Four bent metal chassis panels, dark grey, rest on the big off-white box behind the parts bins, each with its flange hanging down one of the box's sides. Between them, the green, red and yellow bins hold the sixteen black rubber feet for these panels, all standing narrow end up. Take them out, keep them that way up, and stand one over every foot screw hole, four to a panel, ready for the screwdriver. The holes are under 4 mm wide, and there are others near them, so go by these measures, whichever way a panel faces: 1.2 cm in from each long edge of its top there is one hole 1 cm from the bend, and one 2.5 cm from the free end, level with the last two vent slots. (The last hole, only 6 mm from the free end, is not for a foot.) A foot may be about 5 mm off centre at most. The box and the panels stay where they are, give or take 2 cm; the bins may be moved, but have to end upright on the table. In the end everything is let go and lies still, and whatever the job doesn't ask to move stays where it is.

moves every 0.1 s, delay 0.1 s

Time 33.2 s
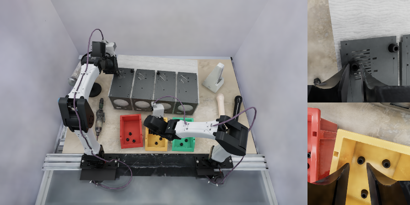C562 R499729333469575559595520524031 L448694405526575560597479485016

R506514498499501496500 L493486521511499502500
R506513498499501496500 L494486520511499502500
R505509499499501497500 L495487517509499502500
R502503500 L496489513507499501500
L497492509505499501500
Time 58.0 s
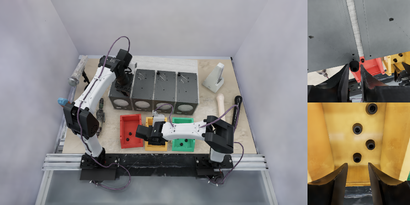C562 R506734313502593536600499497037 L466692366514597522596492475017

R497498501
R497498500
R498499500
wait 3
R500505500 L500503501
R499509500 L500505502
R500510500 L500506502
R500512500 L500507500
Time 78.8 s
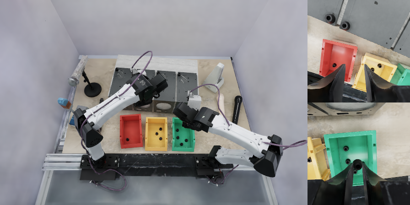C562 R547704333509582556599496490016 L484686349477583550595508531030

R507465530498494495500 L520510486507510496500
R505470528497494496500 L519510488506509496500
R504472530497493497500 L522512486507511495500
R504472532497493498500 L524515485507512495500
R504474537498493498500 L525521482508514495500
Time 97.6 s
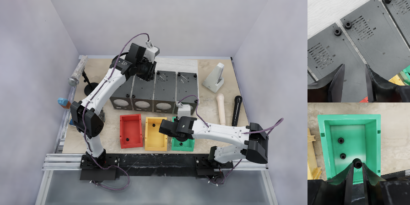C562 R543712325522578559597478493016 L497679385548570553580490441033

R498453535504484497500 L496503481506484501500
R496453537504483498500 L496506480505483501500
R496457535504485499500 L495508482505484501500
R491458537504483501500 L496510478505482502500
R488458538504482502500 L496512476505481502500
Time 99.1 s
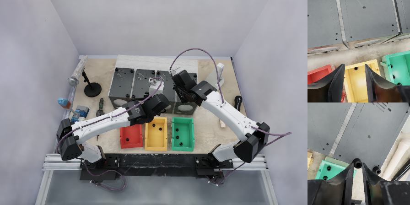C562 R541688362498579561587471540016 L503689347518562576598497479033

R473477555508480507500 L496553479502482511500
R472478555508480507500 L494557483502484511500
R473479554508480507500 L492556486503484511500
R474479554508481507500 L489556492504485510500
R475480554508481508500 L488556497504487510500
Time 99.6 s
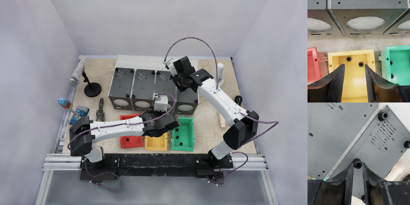C562 R536688378485581557578474557016 L508704337506563578600499493033

R477482553508482508500 L484556503504489510500
R479483548508483507500 L485550508505490509500
R481483540509486507500 L488540510505492507500
R483484534509488506500 L489533511506494506500
R486484529509490506500 L488528510505495507500
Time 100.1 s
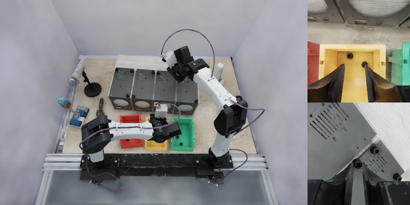C562 R532691392475581553568476569016 L506720336496563577600504502033

R487483529509492507500 L487526510505496507500
R489483527509493507500 L487525511505496508500
R489481524509495507500 L485522510505496508500
R490482523509495506500 L485521510504496509500
R490482522510496506500 L484520509504496509500
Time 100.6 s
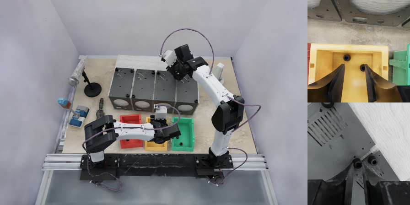C562 R532693396471581550563477574016 L507726337496563578600502504033

R491484522510497506500 L483521509504496510500
R491485522509497506500 L482522508504496510500
R492487520508497506500 L482521508504497510500
R492488518507498506500 L482518507504497510500
R492486517508498506500 L483515507504497510500
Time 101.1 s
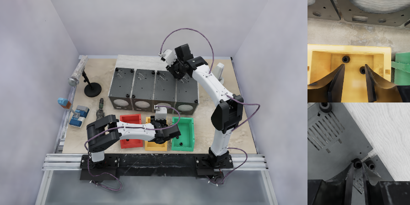C562 R531694398469580551562477575016 L507728338496562578600502505033

R492485516508498506500 L483513507504497510500
R492485516508498505500 L483513507503497510500
R493486514507498505500 L483513506503497510500
R494487512506499504500 L483513506503497510500
R495489510505499503500 L485511505503498509500
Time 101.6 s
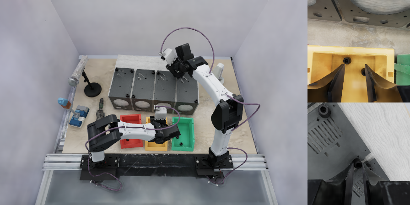C562 R530693400466578553562476575016 L506730338494561579600503506033

R496491507504500502500 L488507503502499507500
R497493504503500502500 L492501501501499504500
R499495502 L495499501
R500497500 L497499500
R501498499
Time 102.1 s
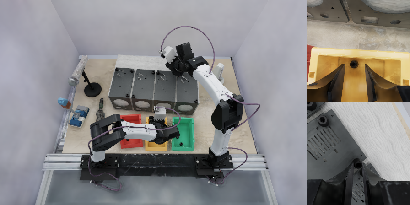C562 R529691402464575556562475574016 L503732340489559580599509507033

R501498499
R501498499
R501498499
R501498499 L502499500
R501498499 L502499500
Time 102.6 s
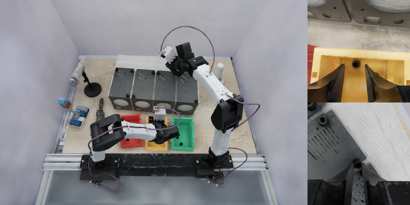C562 R529691402464575556562474574016 L502732340488559580599511507033

R501498499 L502499500
R501498499 L502499500
R501498499 L502499500
R500499498 L502499500
R500499499 L502499500
L502499500
L502499500
L502500499
R499502499 L503504501
R499504499 L504508502
R499505499 L504509502
R499507499 L503512502
R499508499 L502513501
R500509499 L502514500
R500510498 L500514499
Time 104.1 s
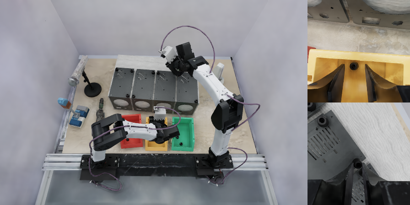C562 R529690403464574556562474574016 L503733340488559580599509508033

R500510498 L497515497
R500510497 L494516496
R500507498 L494515496
R500508498 L495513497
R500508497 L497510497
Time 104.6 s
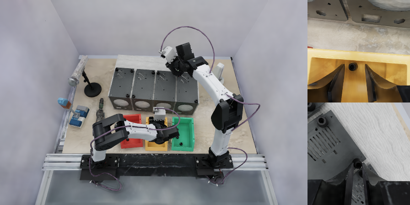C562 R529691403464574556562474574016 L503736340488559580599508508033

R500507497 L496509497
R500506497 L496509497
L496509497
R499497500 L496508497
R499497500 L498506498
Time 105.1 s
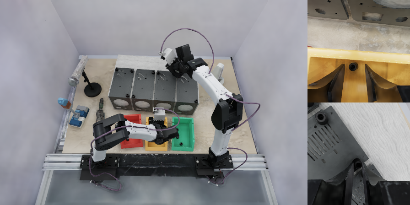C562 R529694402464575555562475574016 L503737340488559580599509508033

L500503498
hold
hold
hold
hold
R501501500499500499522 L500500499500500500478
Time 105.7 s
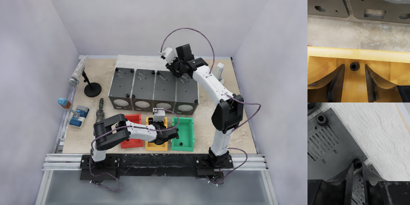C562 R529693402464574556562474574016 L502738340488559580599510508033

R501501500499500499522 L500500500500500500478
R501500500499500500517 L500499500500500500484
L500499500500500500495
R500494495499501499500 L500492498500500500495
R498487490 L501485497500500500495
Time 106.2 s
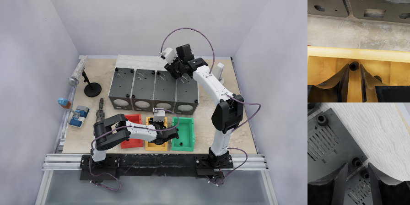C562 R529693402464575556562475574037 L502738340488559580599510508016

R501481480498505499500 L500473495500499500505
R503474471498507499500 L501462493
R507474465497510500500 L502448492501499496500
R511478462497511499500 L501439491501498494500
R513489468496511499500 L499444493501498495500
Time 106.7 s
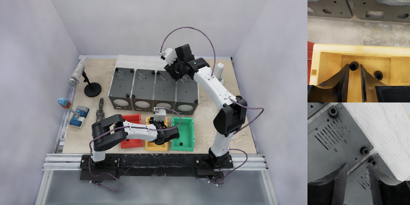C562 R529687395467576556566476571037 L501732338486560579599513507016

R515502468494511497500 L495446495501497496500
R515510468492511496500 L491448497500497498500
R515512468492511496500 L489448498500497499500
R515509467493511497500 L488444504501496498500
R516507466494511497500 L484443509501496497500
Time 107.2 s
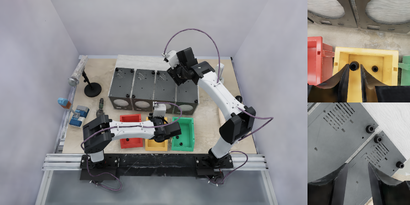C562 R533684384474578556574479564037 L501715337486560579599511509016

R516506468494511497500 L482447512501496498500
R516507467494511497500 L478449519501495498500
R516509467493512497500 L478450523501495499500
R516512468493511497500 L480456522501496500500
R516513464492512497500 L480457525501497500500
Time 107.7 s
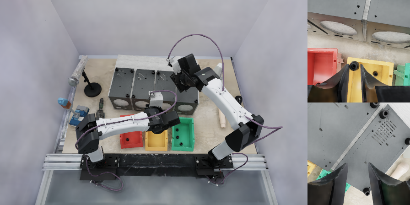C562 R537683372480581555581482556037 L497701343483560579599509514016

R517514460492513497500 L479458527501497500500
R514513469493511497500 L483465520
R514514467493512497500 L484465521501498499500
R514516465493513497500 L485467522501499499500
R514523458491515497500 L484466529501497499500
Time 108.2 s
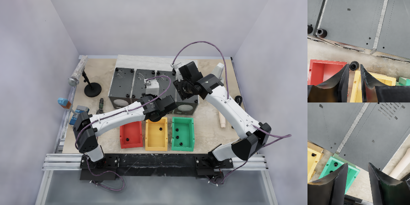C562 R540685361485584553587485547037 L492692352479559578598511518016

R513524455491516497500 L481467534501496498500
R512526457491517498500 L484471535501496499500
R511529458491517498500 L486478535500497500500
R509532460491517498500 L490483537500497501500
R508533461492517498500 L491486538500496500500
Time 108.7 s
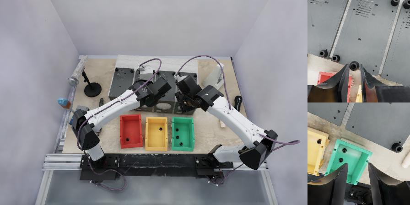C562 R542692344491588546593491535037 L486683365474559576596510525016

R506533463492517498500 L492486540501496499500
R506534464493516498500 L493486540502496499500
R506534465493516498500 L493487541502496498500
R506535466494516498500 L494487542502496498500
R505536469494516498500 L495489543503495498500
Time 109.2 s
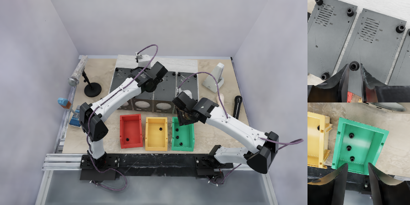C562 R541703330495592538598496522037 L482682380468560573594512531016

R504537471495516499500 L494491542503495498500
R504539475495515499500 L493495540502495498500
R504540477496515500500 L492497539501495499500
R503539481496514501500 L491500536501495499500
R502537484496512501500 L491502530501496499500
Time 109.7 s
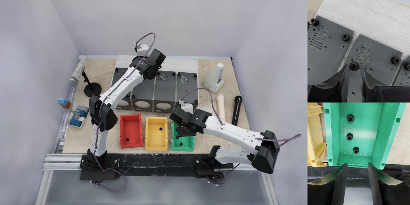C562 R542717318500595531600498507037 L480683397463559572592510538016

R500530488497509501500 L491503522500497500500
R499526491497506501500 L493502516
R499524493497504501500 L495500513502498499500
R501523493496503500500 L495500510502499498500
R502521493496503498500 L496500510503498498500
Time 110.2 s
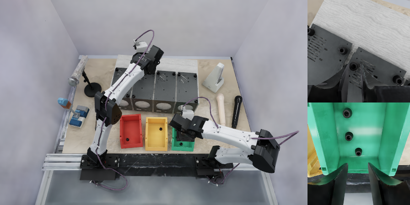C562 R542726314499596529600501498037 L478687404460560569590513541016

R502517494497502497500 L497500510503499498500
R503517495497501497500 L497503508502499498500
R505518494497500496500 L498506507
R507519494496500495500 L498506507
R507519494496500495500 L498504507503499498500
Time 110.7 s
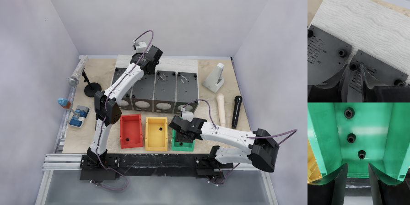C562 R540729314498596529600504495037 L477689405460560569590512542016

R507517494496500495500 L498500507503499498500
R507514494497500496500 L498497506504499498500
R507511495497500495500 L498492506504499497500
R508510494497500495500 L497492505504499497500
R508510494497500495500 L497490505504499497500
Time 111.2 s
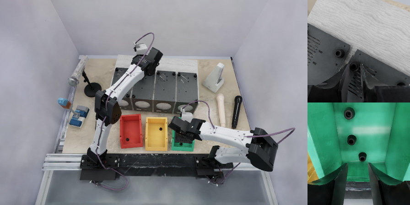C562 R540732314497596529600504495037 L477693406460560569590513542016

R509510494497500495500 L497490505504499497500
R508509495497500495500 L497489504504499498500
R506506496498500496500 L499490502503499498500
R503502498 L500491500
R502500499 L500492499
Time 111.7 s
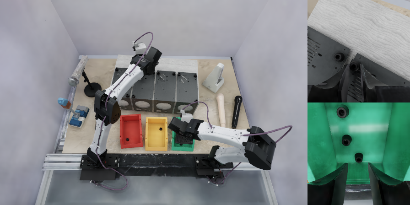C562 R542734313501596527600500495037 L477692407460560569590511543016

R502500499 L500492499
R502499499 L500492499
R502500499 L500492499
R502499499 L500494499
L500496499
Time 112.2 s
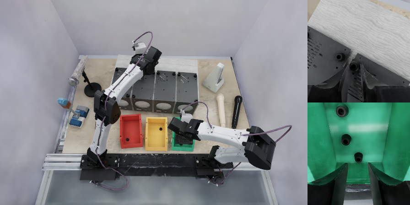C562 R542734313501596526600500495037 L477691407460559570590510543016

L500498500
hold
hold
hold
hold
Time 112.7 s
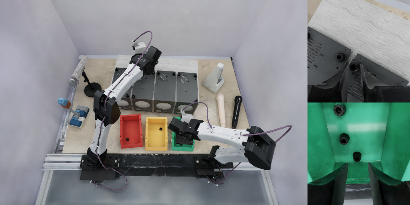C562 R542734312502597526600499495037 L477690407460559570590510543016

R499499502
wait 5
R498504502 L500503501
R497508502 L501505501
R497509502 L501506502
R498511502 L501507501
R500512501 L500509501
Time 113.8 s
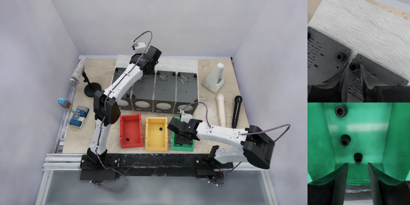C562 R542735313502597526600499495037 L477690407460559570590510543016

R501514500 L500510500
R501513500 L500511500
R501512500 L500508501
R502511499 L501504501
R503510499 L501503502
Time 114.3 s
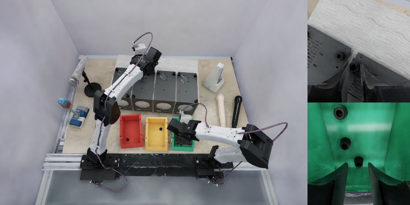C562 R542738313502597526600499495037 L476692407460560569590511543016

R503508499 L501503501
R501505500 L501503501
R501505500 L500503501
R501505500 L500502501
R501505500
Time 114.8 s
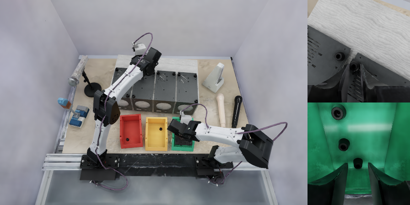C562 R542739312502597526600499495037 L476693407460559570590510543016

R501504500
R501503500
hold
hold
hold
